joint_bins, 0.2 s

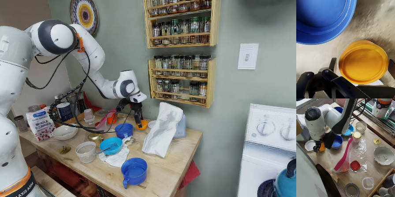R joints -1 32 -3 -113 -11 149 66, 631 -59 30, 7 -13 -99, 87 50 0, 85. Camera -69 -608 546, 77 53 -37, 54 -84 -8

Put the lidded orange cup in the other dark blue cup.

128 128 128 128 128 129 128 130
